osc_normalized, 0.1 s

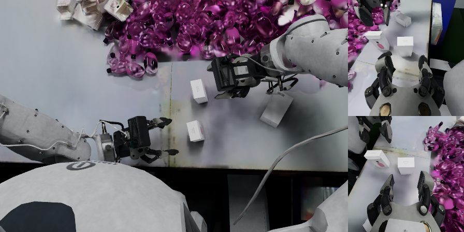R 319 -134 84, -19 84 -51, 97 23 0, 66. L 186 -24 79, 21 -89 -41, -97 -23 0, 66. Camera 154 -194 854, 11 21 -97, 2 -98 -21

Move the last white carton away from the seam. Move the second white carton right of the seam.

[-0.003, 0.004, -0.005, 0.000, 0.000, 0.000, -0.10, 0.001, -0.007, -0.004, 0.000, 0.000, 0.000, -0.10]
